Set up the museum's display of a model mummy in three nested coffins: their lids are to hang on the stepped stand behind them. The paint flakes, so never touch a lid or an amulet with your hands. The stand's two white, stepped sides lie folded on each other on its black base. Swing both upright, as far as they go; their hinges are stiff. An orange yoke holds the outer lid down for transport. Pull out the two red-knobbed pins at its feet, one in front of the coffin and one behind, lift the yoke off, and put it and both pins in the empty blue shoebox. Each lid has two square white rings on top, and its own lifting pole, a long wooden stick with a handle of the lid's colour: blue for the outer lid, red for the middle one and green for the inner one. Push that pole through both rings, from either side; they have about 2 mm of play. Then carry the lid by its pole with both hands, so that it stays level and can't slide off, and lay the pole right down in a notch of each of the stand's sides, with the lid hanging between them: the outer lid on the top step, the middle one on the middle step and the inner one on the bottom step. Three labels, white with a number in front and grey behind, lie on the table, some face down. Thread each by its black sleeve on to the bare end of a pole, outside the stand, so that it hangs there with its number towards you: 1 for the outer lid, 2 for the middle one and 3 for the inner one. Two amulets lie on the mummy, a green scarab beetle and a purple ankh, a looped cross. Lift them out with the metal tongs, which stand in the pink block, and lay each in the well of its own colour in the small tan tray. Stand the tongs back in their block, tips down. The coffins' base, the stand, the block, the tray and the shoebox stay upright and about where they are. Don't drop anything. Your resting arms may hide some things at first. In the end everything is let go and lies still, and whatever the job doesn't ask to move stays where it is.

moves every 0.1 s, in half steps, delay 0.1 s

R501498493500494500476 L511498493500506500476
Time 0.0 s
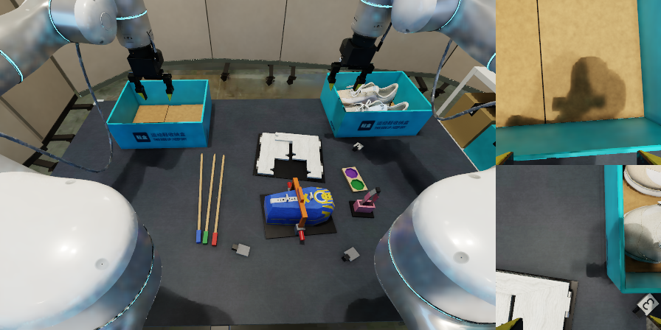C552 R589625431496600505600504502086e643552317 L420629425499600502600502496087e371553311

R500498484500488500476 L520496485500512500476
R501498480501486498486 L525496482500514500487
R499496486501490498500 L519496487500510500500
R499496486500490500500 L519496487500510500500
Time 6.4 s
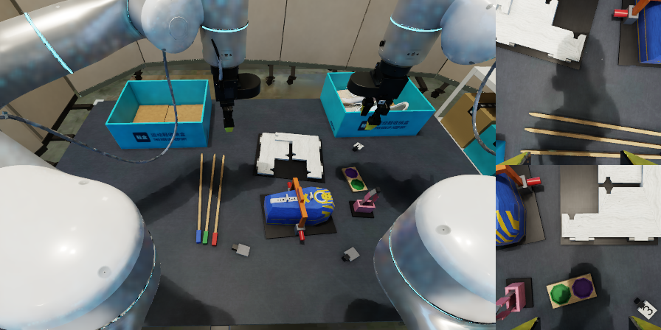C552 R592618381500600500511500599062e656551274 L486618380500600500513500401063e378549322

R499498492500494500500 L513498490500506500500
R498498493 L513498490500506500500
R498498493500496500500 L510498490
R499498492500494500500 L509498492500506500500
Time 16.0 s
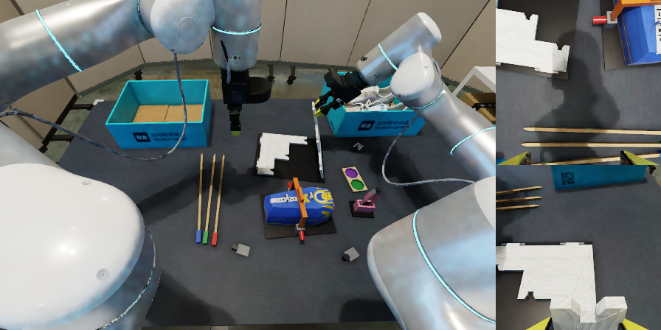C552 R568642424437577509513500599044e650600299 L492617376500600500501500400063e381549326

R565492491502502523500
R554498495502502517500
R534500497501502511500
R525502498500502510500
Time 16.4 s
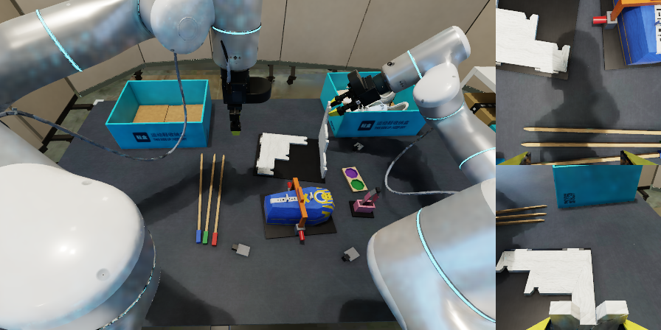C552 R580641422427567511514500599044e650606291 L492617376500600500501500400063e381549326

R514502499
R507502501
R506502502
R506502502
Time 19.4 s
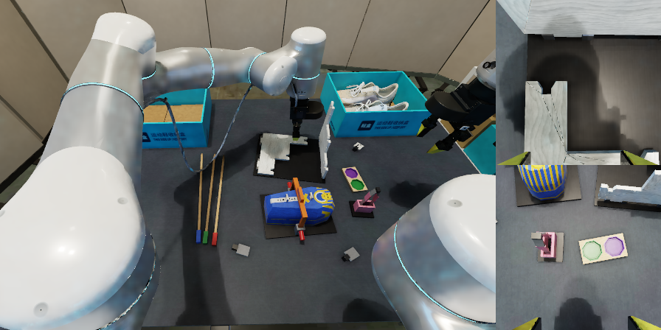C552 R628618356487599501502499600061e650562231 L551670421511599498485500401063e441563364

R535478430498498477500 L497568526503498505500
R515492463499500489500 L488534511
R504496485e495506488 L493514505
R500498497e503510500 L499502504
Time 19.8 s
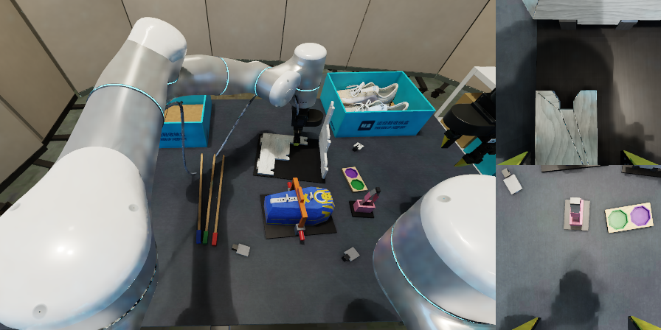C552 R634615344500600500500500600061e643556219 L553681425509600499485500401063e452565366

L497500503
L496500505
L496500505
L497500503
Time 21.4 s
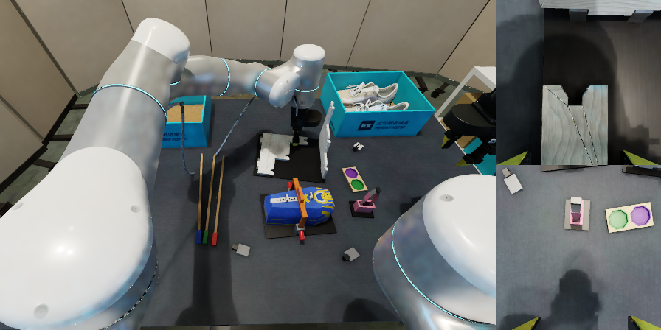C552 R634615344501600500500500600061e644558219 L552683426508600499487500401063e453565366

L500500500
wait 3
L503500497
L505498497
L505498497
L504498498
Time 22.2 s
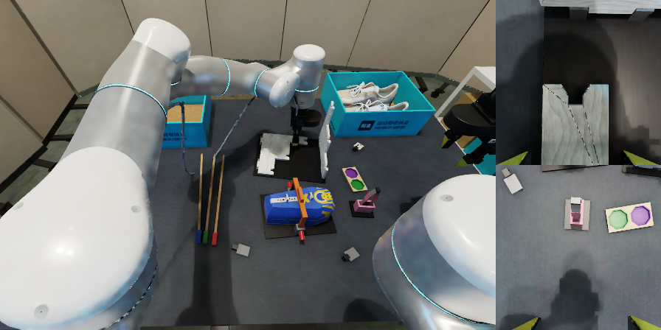C552 R634615344501600500500500600061e644558219 L552683426508600499486500401063e453565366

L504498498501500498494
L504498498501500498494
L503500497498500499488
L500500500498500499488
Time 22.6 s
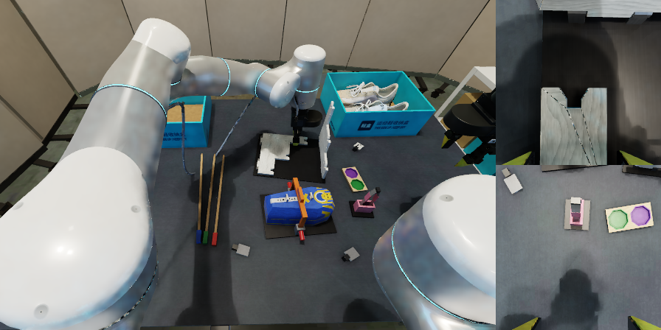C552 R634615344501600500500500600061e644558219 L553683426508600499486500401056e453565366

L499500502500500500488
L499500502500500500488
L500500500500500500488
L501500498500500500488
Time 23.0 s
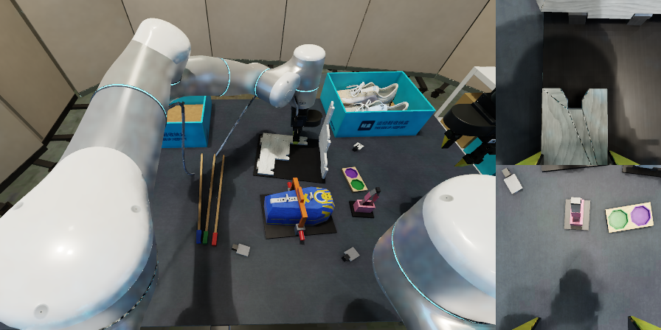C552 R634615344501600500500500600061e644558219 L553683426509600499486500401044e453565366

L500500500500500500494
L500500500500500500494
L498482499499500492494
L497462500499500486504
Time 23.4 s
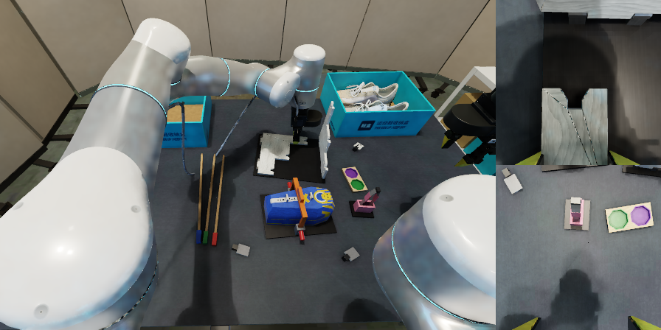C552 R634615344501600500500500600061e644558219 L553683426509600499486500401044e452565366

L487438500496500476500
L482426500496500471500
L469424503496498471500
L463428503496498471500
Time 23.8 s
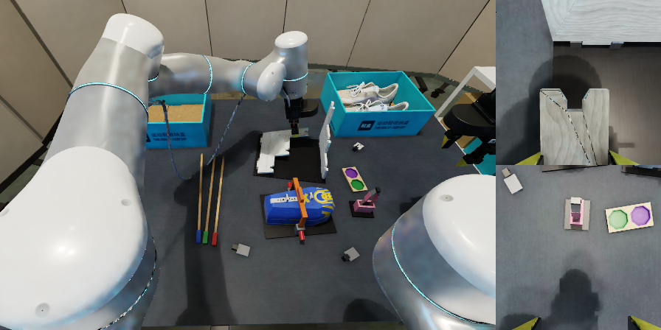C552 R634615344501600500500500600061e644558219 L551671426526597497486500401044e439563364

L454434506496498471500
L446438505496498471500
L438444506496498471500
L434450508496498471500
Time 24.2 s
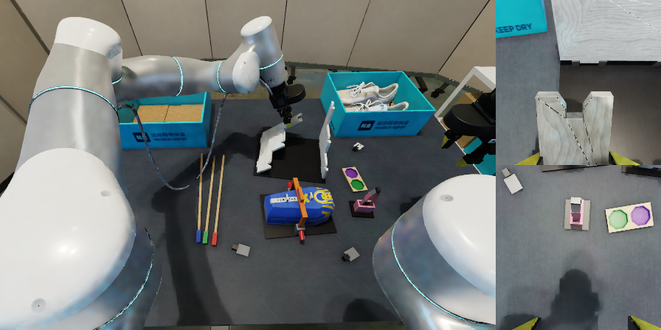C552 R634615344501600500500500600061e644558219 L543658427545589494486501401044e421563358

L428460508495498472500
L426468508495498472500
L420476509495498472500
L417484509495498472500
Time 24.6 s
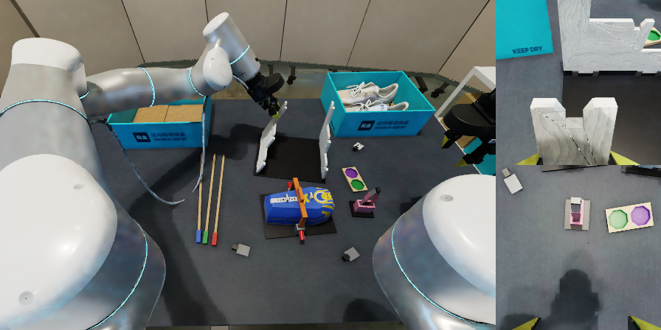C552 R634615344501600500500500600061e644558219 L530649429563578491485501401044e404569350

L428494508496496476500
L441500506495496481500
L459504502497498487500
L470504501498500493500
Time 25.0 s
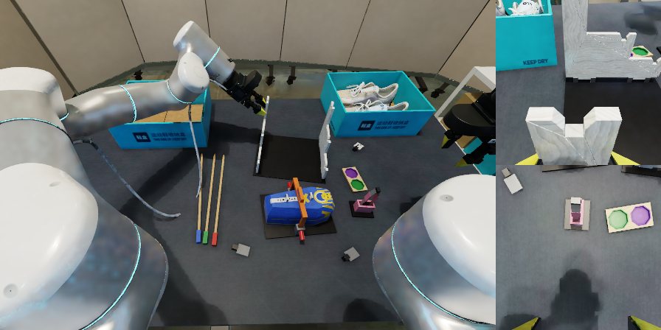C552 R634615344501600500500500600061e644558219 L518647431574566490486501401044e394578343

L486504501
L492506501
L494504501
L494504501
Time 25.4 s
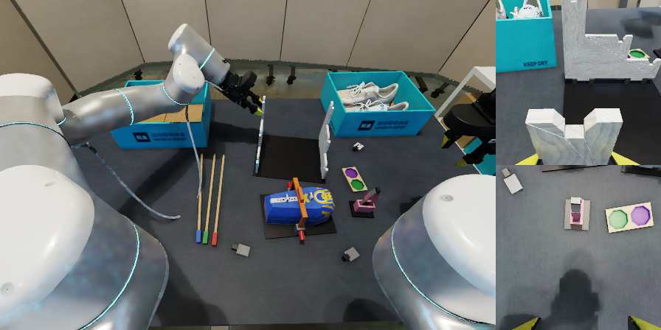C552 R634615344501600500500500600061e644558219 L516647431576564490486500401044e392579341

L494504501500498500519
L494504501500498500519
L497504500500500500513
hold
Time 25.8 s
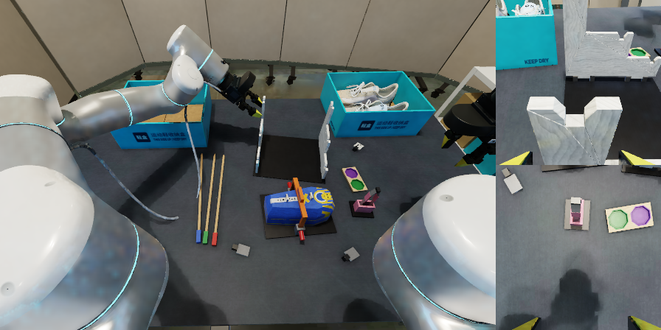C552 R634615344501600500500500600061e644558219 L515647431576565490487500401061e392580341

hold
hold
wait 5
L473474504
L448448509
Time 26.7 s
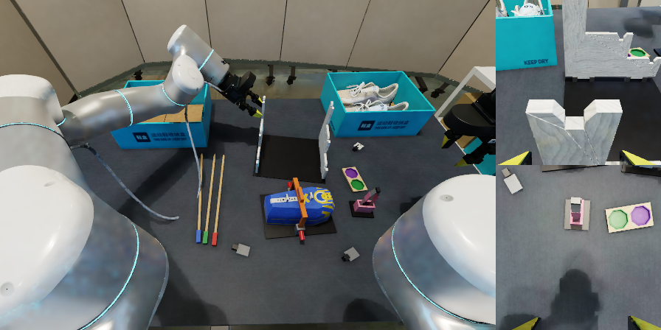C552 R634615344501600500500500600061e644558219 L515647430576565489486500401062e391579340

L454396509499494502474
L476360501495492503474
L519378456482476519485
L541416422466458534500
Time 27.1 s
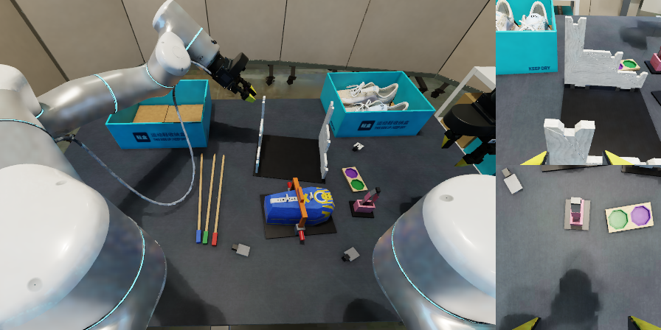C552 R634615344501600500500500600061e644558219 L508629430573567491494492400038e388570337

L556462388462456539500
L559480388465454539500
L556508385467452540500
L555520390470448540500
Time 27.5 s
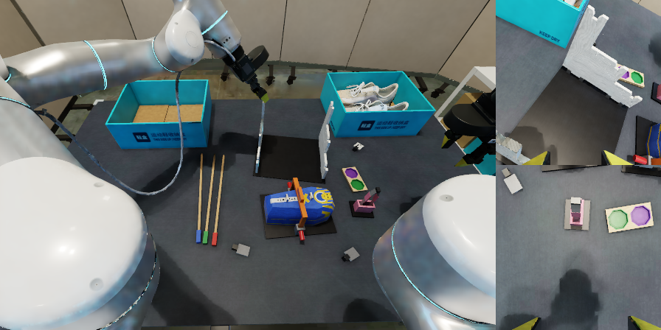C552 R634615344501600500500500600061e644558219 L517623413555583494538468413037e390549336

L553548388474446538500
L555568387478444539500
L552598387481446536500
L551614394486450533500
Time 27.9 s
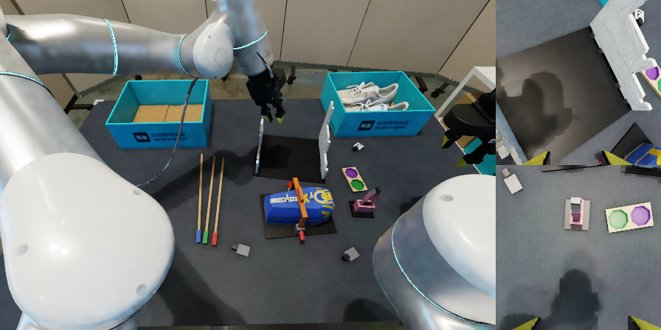C552 R634615344501600500500500600061e644558219 L526633394533594497580471448037e403533339

L543626398488450534500
L543626401490450534500
L547622406494450529500
L545620408498452527500
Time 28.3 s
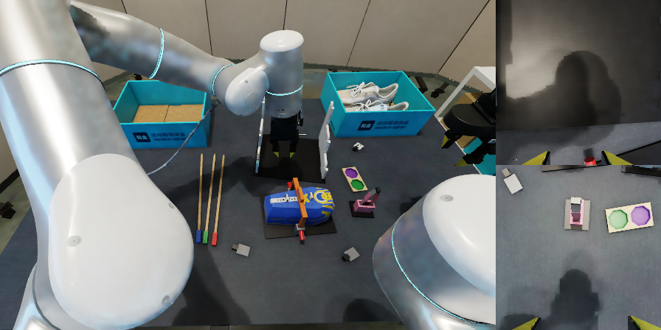C552 R634615344501600500500500600061e644558219 L534657376511599500599489490037e424529349

L532598430499472517500
L524574455499494507500
L509546486
L502532491e505528512
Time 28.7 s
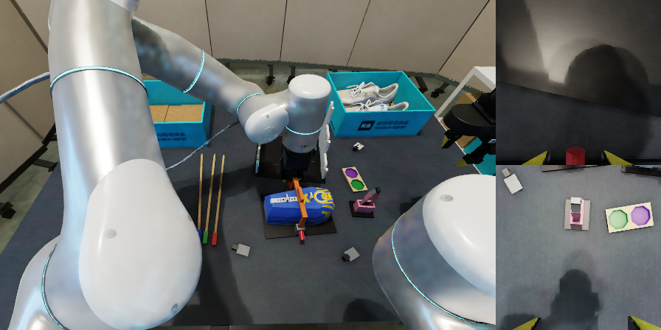C552 R634615344501600500500500600061e644558219 L539675364500600500600500508037e439535357

L500514497e495520506
L498506499
L499502502500498500464
L499502502500498500464
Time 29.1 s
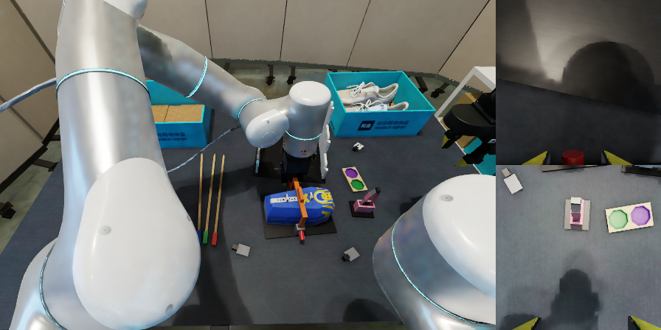C552 R634615344501600500500500600061e644558219 L539678363500600500600500508030e440538359

L500500500500500500478
L500500500500500500488
L500500500500500500488
L500500500500500500488
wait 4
L498500512
L498500524
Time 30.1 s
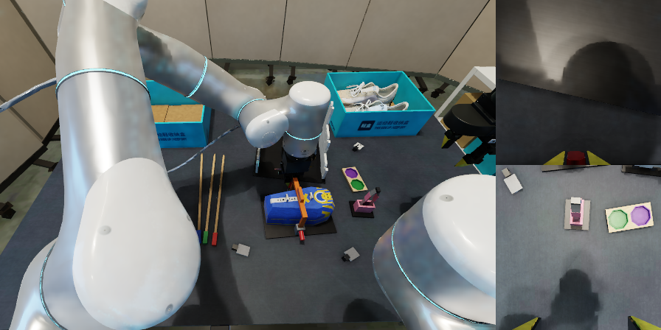C552 R634615344501600500500500600061e644558219 L539678364500600500600500508013e440538359

L497500541
L495500550
L485448550500502500490
L475398546500506500490
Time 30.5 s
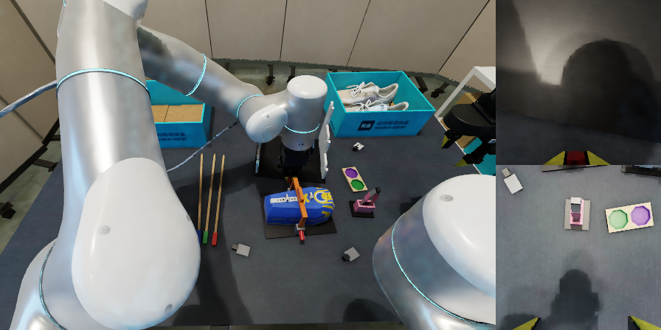C552 R634615344501600500500500600061e644558219 L538677370499600499600501507013e438537358

L453370557503518497490
L429376561503528497490
L404392563503532500490
L394402565503534500490
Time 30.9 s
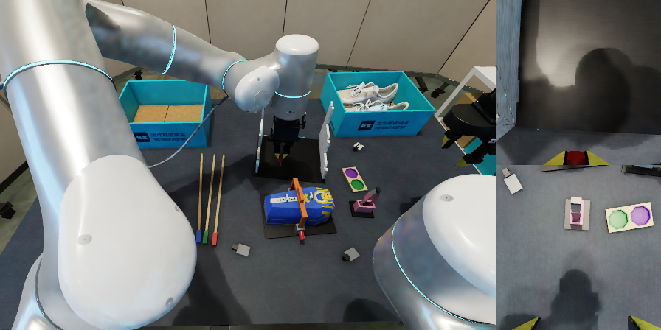C552 R634615344501600500500500600061e644558219 L527655381500600499599500488013e424528349

L383424572500536500490e409480438
L375442578500538500490e415494443
L369468586501540498490
L364484589503540500490
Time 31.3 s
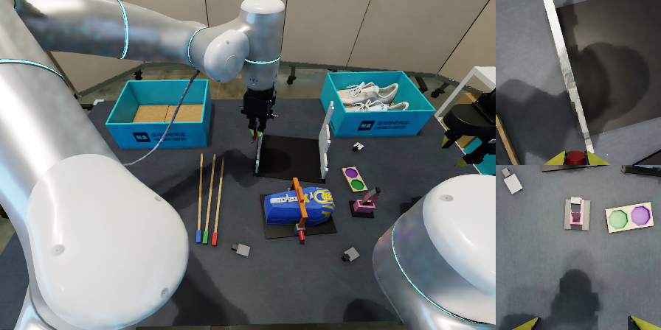C552 R634615344501600500500500600061e644558219 L505642394500600499590500456013e408524338

L359496586502540501490
L359498586502542501490
L358498587500542500490
L358498587500540500490
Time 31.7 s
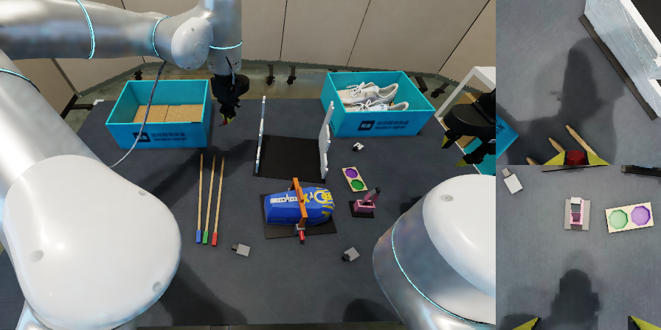C552 R634615344501600500500500600061e644558219 L480641410500600500568500427013e398527332

L359504588502538501490
L359512586502540501490
L366538581502538501490e469554500
L369560576500534500490e472566508
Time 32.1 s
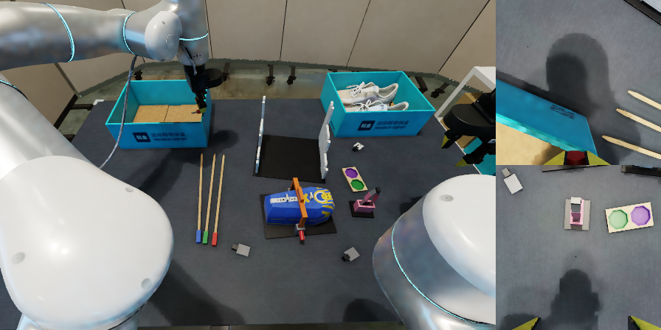C552 R634615344501600500500500600061e644558219 L454643426500600500539500408013e392533329

L388590566498532499490
L399606559499528502490
L407620550499526502490
L411622548499524502490
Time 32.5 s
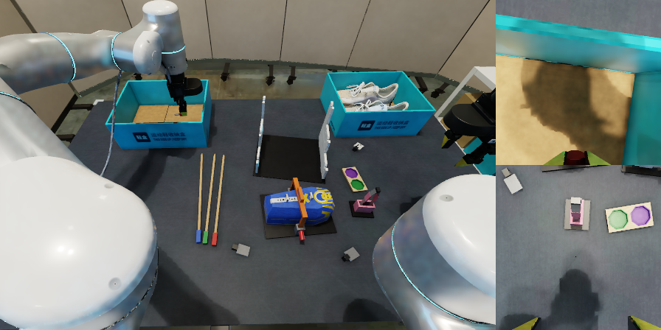C552 R634615344501600500500500600061e644558219 L434660439500600500513500401013e388546333

L435604532499514502490
L459584518500504503490
L484554507
L494536498
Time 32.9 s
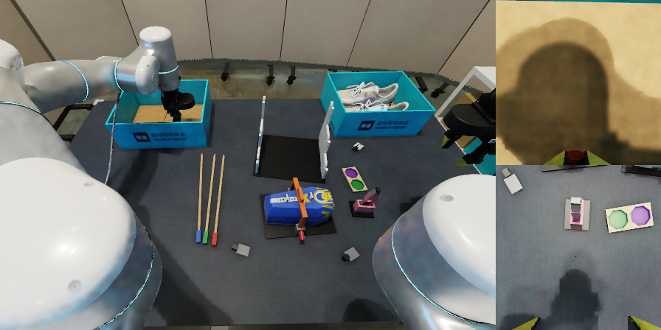C552 R634615344501600500500500600061e644558219 L423678445500600500503500400013e389559337

L497516500
L497506500
L499500502500500500522
L500500500500500500522
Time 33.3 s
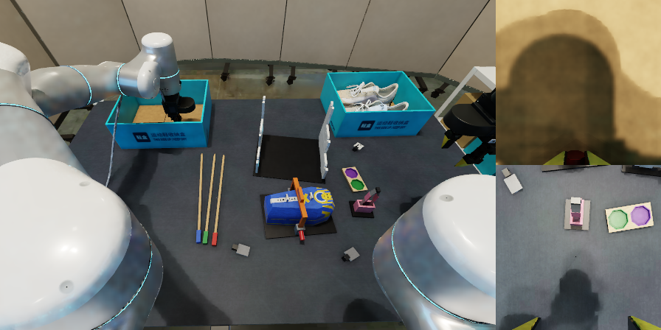C552 R634615344501600500500500600061e644558219 L423681445499600500503500400015e389561338

L502500501500500500517
hold
hold
hold
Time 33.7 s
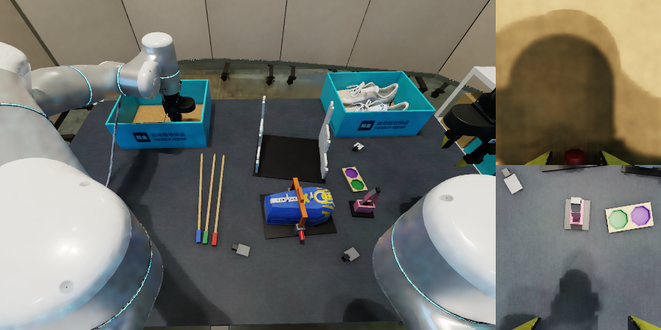C552 R634615344501600500500500600061e644558219 L423681445499600500503500400034e389560337

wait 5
L500464500
L500428500
L500378503
L502354501
L519346490504506498500
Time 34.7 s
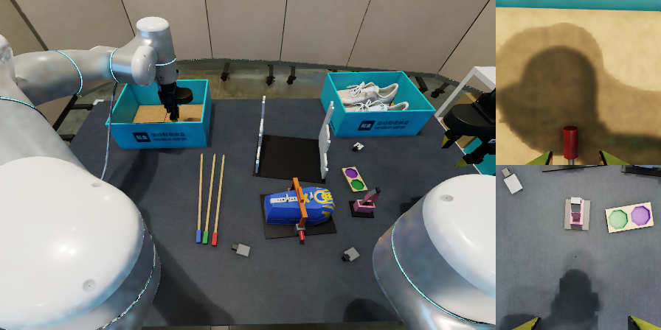C552 R634615344501600500500500600061e644558219 L422666444499600499503499400034e388552335

L537352474504512498500
L570396434501524498500
L595434407501532498500
L610476383498538499500e472474449
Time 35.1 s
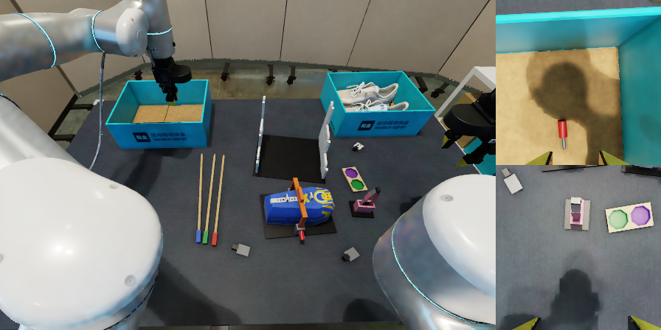C552 R634615344501600500500500600061e644558219 L430642437500600501493501400034e386538326

L614492379500540500500e475486456
L615498377498540499500
L615498377498540499500
L611498379500538500500
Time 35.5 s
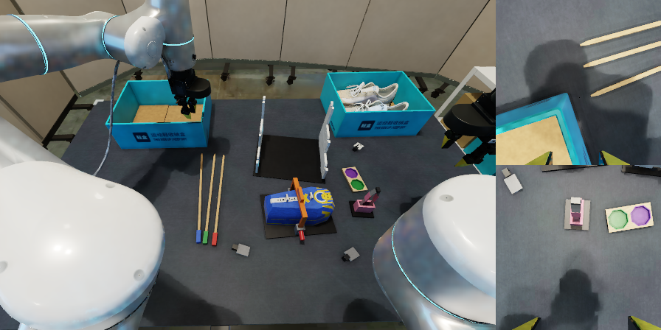C552 R634615344501600500500500600061e644558219 L451641415500600500468500405034e382534318

L609498378500538500500
L609498378500538500500
L608498379500540500500
L609498378500540500500e505504512
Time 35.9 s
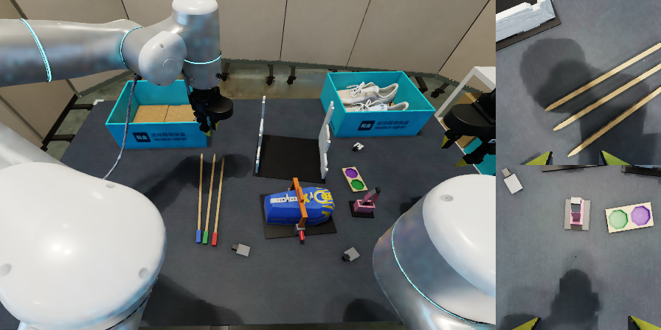C552 R634615344501600500500500600061e644558219 L471641393500600500445500416034e382532317

L611498379500540500500e511508525
L615498377498540499500
L611498379500540500500
L608500379500540500500
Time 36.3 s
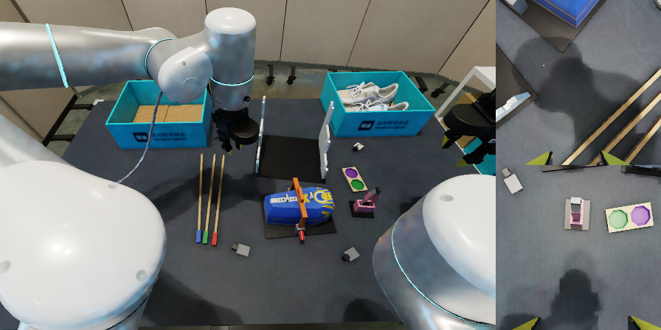C552 R634615344501600500500500600061e644558219 L492640371500600500426500433034e385533321

L608500376500540500500
L606500378500540500500
L606500378500540500500
L608500379500540500500
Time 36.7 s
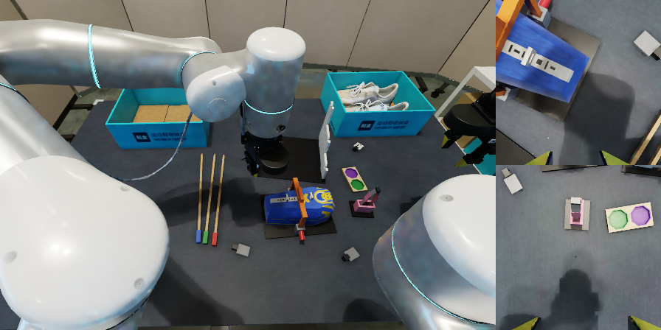C552 R634615344501600500500500600061e644558219 L513640348500600500412500453034e395534334

L608500379500542500500
L607508381500542500500e623544596
L607516381500540500500e638556594
L589558399498532499500
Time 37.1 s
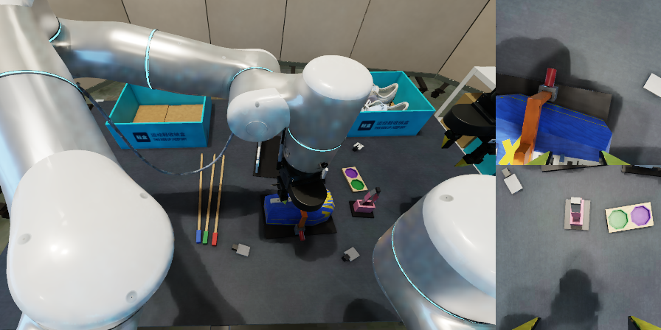C552 R634615344501600500500500600061e644558219 L533642326500600501403500477034e416540351

L570598425498526499500
L528634460497512503500
L504646483
L487622503
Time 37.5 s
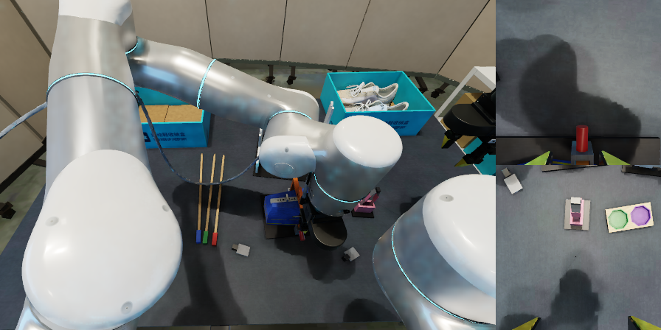C552 R634615344501600500500500600061e644558219 L545661314502600501400502491034e437549362

L487592510
L494554511
L492536509
L496516505
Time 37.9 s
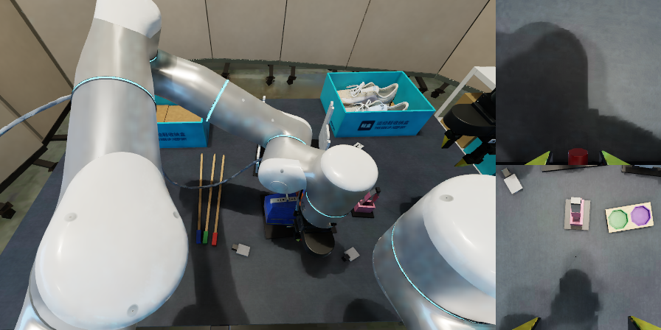C552 R634615344501600500500500600061e644558219 L544676315500600500400500491034e444552364

L497508503
L500502500502500501467
L498502499502502501467
L498500499500502500481
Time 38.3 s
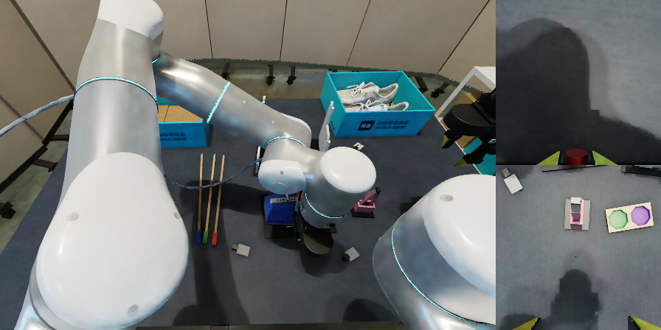C552 R634615344501600500500500600061e644558219 L544678316500600500400500491017e445553364

L500500500500500500488
L501500498500500500488
L500500500500500500488
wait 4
L500500487
L502500476
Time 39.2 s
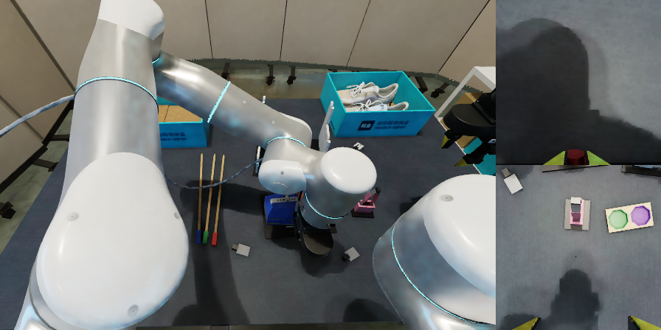C552 R634615344501600500500500600061e644558219 L544678316500600500400500491013e446553364

L503500459
L503500446
L504452451
L502404460
